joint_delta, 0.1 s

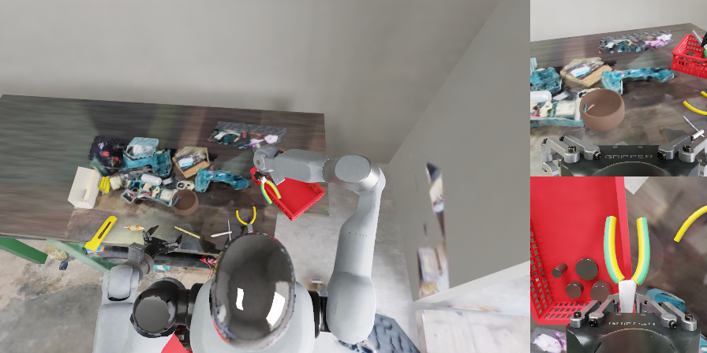R joints 37 82 -98 78 -42 41 -28, 583 7 128, 27 7 -96, -59 80 -10, 22. L joints 128 -73 -75 -137 -28 31 30, 306 343 170, 80 -19 -56, -25 -97 -2, 102. Camera -96 -12 1297, 51 1 -86, 6 -100 3

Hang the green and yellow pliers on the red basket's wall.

R490507488494494489506478
